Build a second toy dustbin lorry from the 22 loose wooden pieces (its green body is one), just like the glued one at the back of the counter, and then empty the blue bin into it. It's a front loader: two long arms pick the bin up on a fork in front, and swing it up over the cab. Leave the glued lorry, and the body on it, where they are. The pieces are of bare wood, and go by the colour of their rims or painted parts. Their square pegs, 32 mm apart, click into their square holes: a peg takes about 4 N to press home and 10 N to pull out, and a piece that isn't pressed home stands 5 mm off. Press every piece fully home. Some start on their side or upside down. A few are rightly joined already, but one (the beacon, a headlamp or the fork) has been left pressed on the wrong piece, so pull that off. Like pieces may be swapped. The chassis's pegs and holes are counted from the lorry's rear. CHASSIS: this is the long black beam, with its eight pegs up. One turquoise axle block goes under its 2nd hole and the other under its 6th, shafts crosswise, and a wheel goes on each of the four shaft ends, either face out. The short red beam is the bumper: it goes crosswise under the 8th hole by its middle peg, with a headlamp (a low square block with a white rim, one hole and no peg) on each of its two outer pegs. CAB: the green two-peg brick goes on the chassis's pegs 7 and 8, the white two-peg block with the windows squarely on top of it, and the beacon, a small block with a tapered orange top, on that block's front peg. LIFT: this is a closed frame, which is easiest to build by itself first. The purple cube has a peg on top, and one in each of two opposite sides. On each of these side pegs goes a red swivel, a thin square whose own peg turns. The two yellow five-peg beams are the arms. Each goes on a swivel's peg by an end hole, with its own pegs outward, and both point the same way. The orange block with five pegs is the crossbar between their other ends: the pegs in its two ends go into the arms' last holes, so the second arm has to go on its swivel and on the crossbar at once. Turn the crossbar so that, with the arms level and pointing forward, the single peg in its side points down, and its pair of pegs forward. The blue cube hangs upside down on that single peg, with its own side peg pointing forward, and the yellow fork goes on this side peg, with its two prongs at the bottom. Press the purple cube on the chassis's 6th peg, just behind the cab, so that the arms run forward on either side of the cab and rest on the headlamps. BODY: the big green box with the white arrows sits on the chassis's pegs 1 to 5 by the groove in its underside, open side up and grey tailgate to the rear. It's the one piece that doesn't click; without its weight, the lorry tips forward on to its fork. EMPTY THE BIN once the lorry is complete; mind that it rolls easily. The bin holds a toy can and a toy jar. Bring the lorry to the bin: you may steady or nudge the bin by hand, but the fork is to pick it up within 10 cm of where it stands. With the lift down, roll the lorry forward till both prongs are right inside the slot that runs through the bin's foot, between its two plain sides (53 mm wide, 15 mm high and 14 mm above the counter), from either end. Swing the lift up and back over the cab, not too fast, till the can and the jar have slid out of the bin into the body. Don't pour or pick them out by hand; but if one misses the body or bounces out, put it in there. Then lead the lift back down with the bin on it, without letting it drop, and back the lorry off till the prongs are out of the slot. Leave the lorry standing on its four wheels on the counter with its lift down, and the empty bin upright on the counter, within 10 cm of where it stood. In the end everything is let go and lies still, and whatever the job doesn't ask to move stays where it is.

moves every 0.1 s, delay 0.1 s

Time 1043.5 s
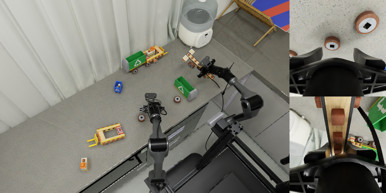C558 R598773486454560565432524430031 L514804416500590543400503495071

L493508490493500503500
L493508490493501504500
L493508489493501504500
L494507491495501503500
L495505494497501503500
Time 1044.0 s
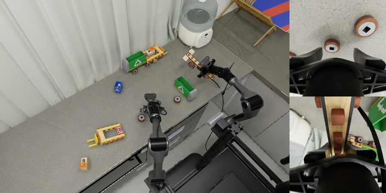C558 R598773486454560565432524430031 L514805414499592540400501495071

L496504496
L497504497
L499503497
L500503498
L500502498
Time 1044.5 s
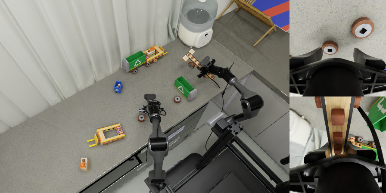C558 R598773486454560565432524430031 L513806413498592539400500495071

hold
hold
hold
hold
L488499493
L475500485
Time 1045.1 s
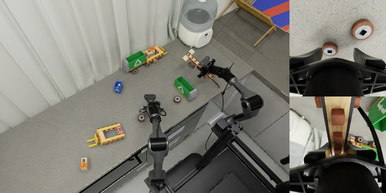C558 R598773486454560565432524430031 L513807412498593537400499495071

L479498487
L476496488
L477495488
L482496490
L486504495
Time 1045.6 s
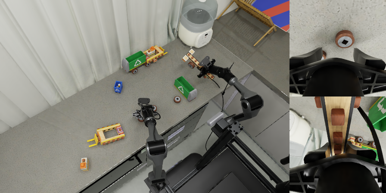C558 R598773486454560565432524430031 L500807404497593536400499495071

L491511500
L495511503
L498512506
L501513507
L502514507
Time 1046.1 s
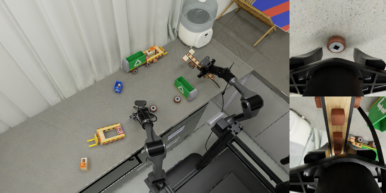C558 R598773486454560565432524430031 L497811404497593537400498496071

L502512507
L502508506
L502507506
L503508506
L503509506
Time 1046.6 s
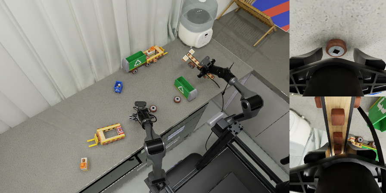C558 R598773486454560565432524430031 L497815405497593537400498496071

L503508506
L503505505
L503503505
L503501504
L503501504
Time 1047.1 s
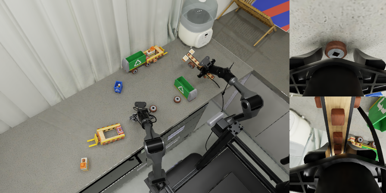C558 R598773486454560565432524430031 L497817405497593537400498496071

L503501504
L503501504
L503501503
L502500502
hold
hold
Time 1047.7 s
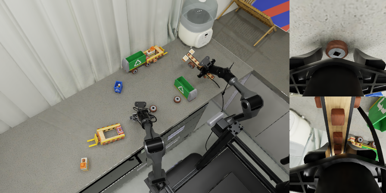C558 R598773486454560565432524430031 L498817406498592538400500495071

hold
L501500501500500500460
L500500501500500500460
L500500500500500500460
L500499500500500500460
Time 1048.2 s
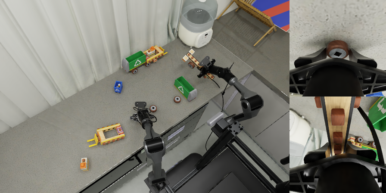C558 R598773486454560565432524430031 L498817406498592538400500495051

L500499500500500500460
L500499500500500500460
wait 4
R487497493505498502490 L500491500
R473493487511496504490 L500483500
R471492485512496504490 L500481500
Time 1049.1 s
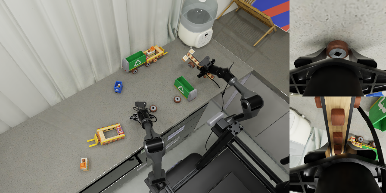C558 R595772485452557567433526430031 L498816406498593538400500495051

R469490481511494506490 L500473499
R467488480511492507490 L500468498
R465487479511491508490 L500464498
R466486480511491508490 L500459498
R468487481509491508490 L500456497
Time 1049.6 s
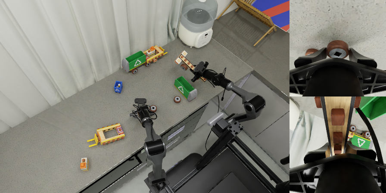C558 R581769478441544568439530427031 L498805407499592538400500496051

R475488484508492507490 L500461496
R473488483507491508490 L500475496
R469488481507490509490 L499488496
R464487478507487510490 L499496497
R460488476506485510490 L499497498
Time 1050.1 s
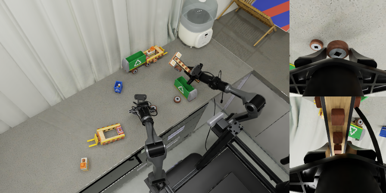C558 R570765471429531563444531423031 L498796406499592538400500496051

R462490477505486510490 L499496498
R461491476504485510490 L499496498
R461490476503485511490 L499496499
R464490477502485510490 L499497499
R463487476502484511490 L499498500
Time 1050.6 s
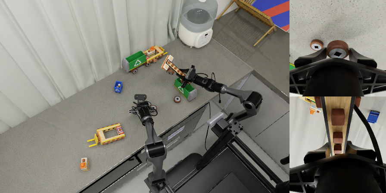C558 R555763463416520550456528415031 L498795406499592538400501496051

R461483475502483512490
R466483477501485511490
R466483476500484512490
R464482474499483512490
R470484478499486510490
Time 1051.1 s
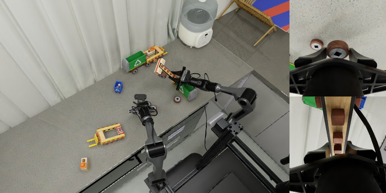C558 R541760456406509532471525407031 L498795406499592538400500495051

R470483477498484511490
R470483477498483511490
R476483480498486510490
R479484481497487509490
R482484483497488508490
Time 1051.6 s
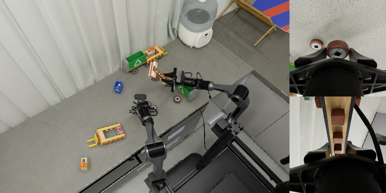C558 R529757449401501512488522403031 L498795406499592538400500495051

R484484485497488508490
R487484486497490507490
R493485490497493506490
R495486492496494506490
R495486493496494506490
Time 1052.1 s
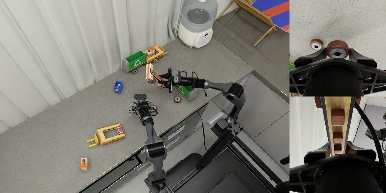C558 R523756445400496498501519402031 L498795406499592538400500495051

R495485494496493506490
R496485495496493506490
R496485496496493506490
R498485497496495506490
R500485499496498505490
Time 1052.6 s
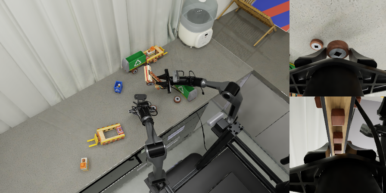C558 R520756442401493486512517402031 L498795406499592538400500495051

R503486501497501504490
R504485503497502504490
R504486503497502504490
R504486503497502504490
R503486503497502503490
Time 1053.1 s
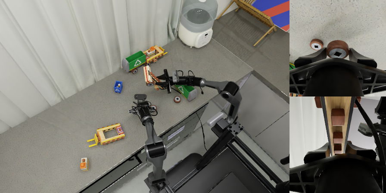C558 R519755442401491485513516402031 L498795406499592538400500495051

R503488502498502503490
R503491501
R502495501
hold
hold
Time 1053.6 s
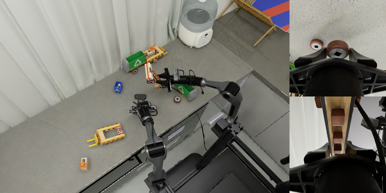C558 R520752442402488487511514402031 L498795406499592538400500495051

R500502500
R500502500
R500502500
R500502500
R500502500
R500502500
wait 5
L500499501502505506490
L501499502505510512490
L502497504507514515490
L503496506509516517490
L503495507509517517490
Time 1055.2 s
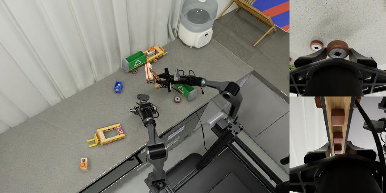C558 R520752442401489487511514402031 L499794407491589544402485509051

L503495508509517517490
L504494509509517517490
L504493510509518517490
L505492510510518517490
L506491511510519517490
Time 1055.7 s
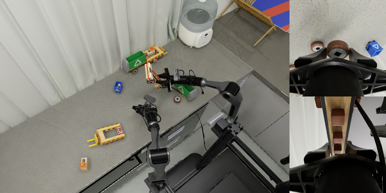C558 R520752442401489487511514402031 L501793408485583554410465527051

L507491512510519517490
L507491512510519517490
L508490512510519517490
L509490513511519517490
L510489513511520517490
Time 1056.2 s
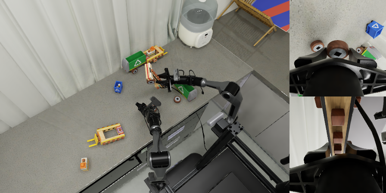C558 R520752442401489487511514402031 L503790411482573566429444543051

L511489513511520516490
L511489513511520516490
L512488513511520516490
L513488513511520515490
L513488513511520515490
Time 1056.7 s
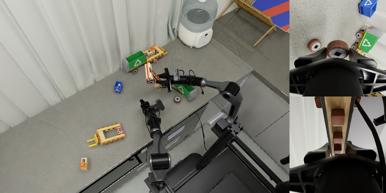C558 R520752442401489487511514402031 L507787416487561578458425552051

L512488512511519515490
L511487511511518514490
L512488511511518513490
L513488511511519513490
L514489511511519513490
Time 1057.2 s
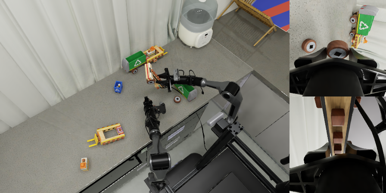C558 R520752442401489487511514402031 L510784419495551586484415550051

L515491511510520513490
L515492511510520512490
L514493510510519512490
L515492509510519511490
L514491509510519511490
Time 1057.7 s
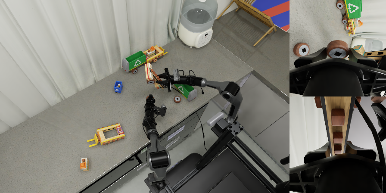C558 R520752442401489487511514402031 L514781423510541591518410539051

L514490509511520510490
L514488510512520510490
L513486510512520509490
L512485509512519509490
L511485508512519508490
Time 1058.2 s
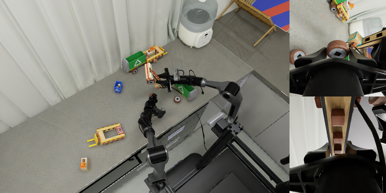C558 R520752442401489487511514402031 L518779427526535590541412522051

L511486508512519508490
L510487507512519507490
L508487506513518507490
L506487504513518506490
L505487503513518506490
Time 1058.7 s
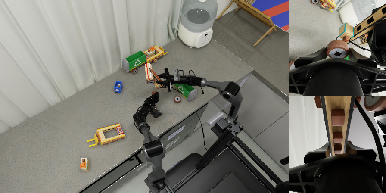C558 R520752442401489487511514402031 L522777429546529584559419496051

L503487502509512502490
L502488501506506498490
L500488501504501495490
L498488501503499494490
L498488502503498494490
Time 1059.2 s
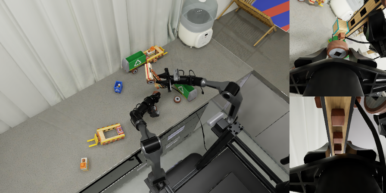C558 R520752442401489487511514402031 L523777429554529579563424485051

L498488502503498494490
L498489502502498494490
L498492502502499495490
L499495501501499497490
L499497500
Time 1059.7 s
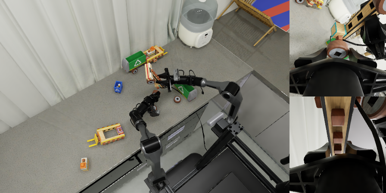C558 R520752442401489487511514402031 L523774430554524581559421484051

hold
hold
hold
L500499504
L500498508
L500498510
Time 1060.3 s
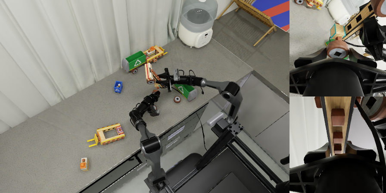C558 R520752442401489487511514402031 L522773431554523581559421484051

L500499509
L501501509
L501501510
L501502510
L500503507
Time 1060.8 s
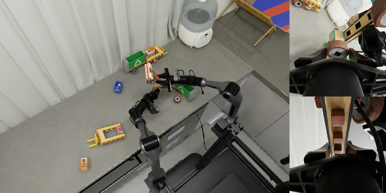C558 R520752442401489487511514402031 L522772434555522581557420483051

L500503504
L500503503
L500503502
L500503502
L500504502
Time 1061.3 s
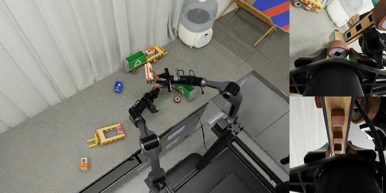C558 R520752442401489487511514402031 L522772435554523581558420483051

L500503502
L500502501
hold
hold
hold
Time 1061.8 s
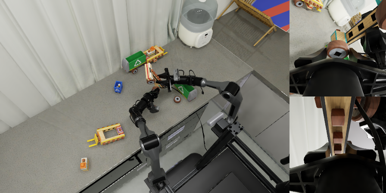C558 R520752442401489487511514402031 L522773435554524581559421484051

L502500500
L504501501
L506502501
L506502501
L505502501
L505503501
L506503500
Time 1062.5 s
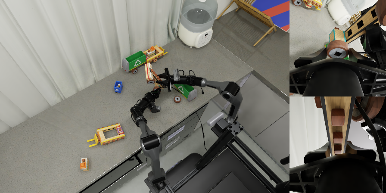C558 R520752442401489487511515402031 L524774436554524580560421484051

L506504500
L504503500
L504503499
R499499498 L505502499502496498490
R499499498 L506502499505490497490
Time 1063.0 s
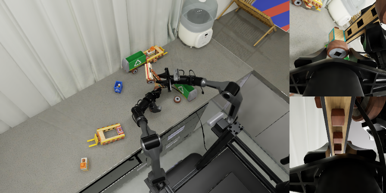C558 R520753443401489488510515402031 L525774437553524582560421484051

R499499498 L506502500506486497490
R500498499 L506501500507485498490
L506501500507485498490
R500498499 L506501499508485498490
R500498498 L506501499508485498490
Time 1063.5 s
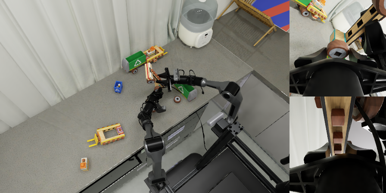C558 R520753443401490488510515402031 L526775438533514593559420492051

R500498498 L506500499508485499490
R500498498 L505500498506491497490
R500498499 L505500498504498494490
R500498498 L503499498502500503490
R500498498 L501498498501500513490
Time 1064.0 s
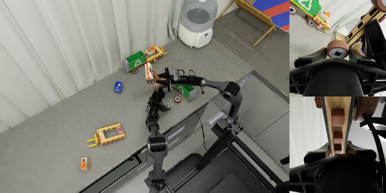C558 R520753443401490488510515402031 L526775438519509598556417496051

R500498499 L499498498502501510490
R500498499 L497497499502503502490
L498497499502503498490
L500497499503503499490
L500497499503503501490
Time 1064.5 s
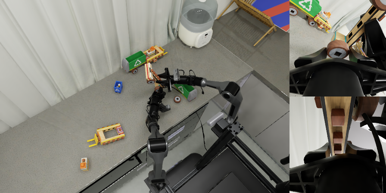C558 R520753443401490488510515402031 L526775438519510598559419497051

L500497499503502502490
L500497499503502502490
L500497499503502502490
L500497499503502502490
L500498499502502501490
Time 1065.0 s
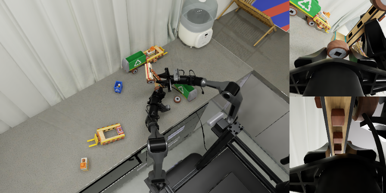C558 R520752443401489488511515402031 L526774438520509598560420495051

hold
hold
hold
hold
R499501495500498500490 L496493504502498495490
R499501489500496500490 L490487507504497490490
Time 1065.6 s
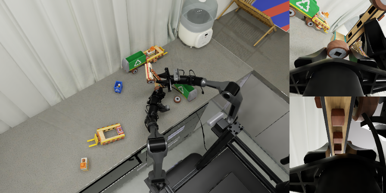C558 R520752443401489488511515402031 L526774438521508597560420494051

R498501485499495500490 L487484508506496487490
R498501481499493500490 L483481509506495486490
R498502483499494500490 L484483507507494494490
R498504483499494499490 L484485506508492500490
R498506483498494499490 L488483505503492505490
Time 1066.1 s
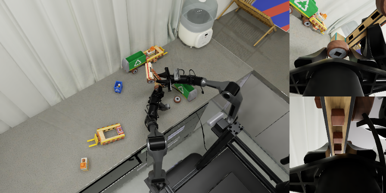C558 R520751443402487487511517402031 L526773439520502598552415491051

R498506482497494499490 L491480504498494507490
R498507482497494498490 L489484503498497509490
R498507482497493498490 L486488503500500511490
R497507481497493498490 L486487503503498503490
R497507481497494498490 L487485503505495495490
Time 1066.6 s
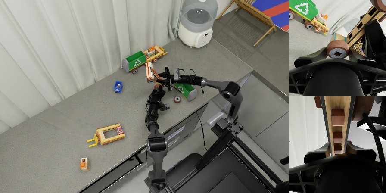C558 R521751443402487487511517402031 L526772439521507598563422493051

R497507482497494498490 L487486503504495490490
R497508482497494498490 L486487503504496489490
R498508487497496498490 L491494501502498494490
R498508492498498498490 L495498499500499499490
R498508494498499498490 L497501498499499502490
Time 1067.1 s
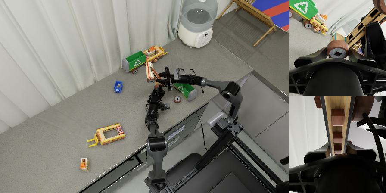C558 R521750443402487487511517402031 L526772440520505598557418492051

R498508498498500497490 L499504497498500501490
R499509501498501497490 L501506496498501501490
R499508504499503497490 L502507496
R500507507499504498490 L504509496497502501490
R500507510500504498490 L506510495497503501490
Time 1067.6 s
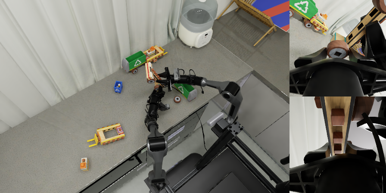C558 R520751443402488487511515402031 L526773439521506598558419492051

R501506513500505498490 L508510495497503501490
R501505512501505498490 L508510495497503501490
R501505511501505498490 L506510496498500506490
R501504511501505498490 L505510497499498511490
R501504511501505499490 L506510497497500508490
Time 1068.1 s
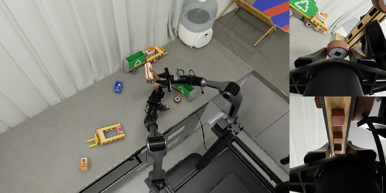C558 R520752442401489488511514402031 L525774438521506598560421492051

R502503511501504499490 L506509497495502502490
R502503511501504499490 L506508497495502498490
R502502511501504499490 L505507497496502500490
R502501511502504499490 L505507498496501502490
R502501510502504499490 L505507498497501502490
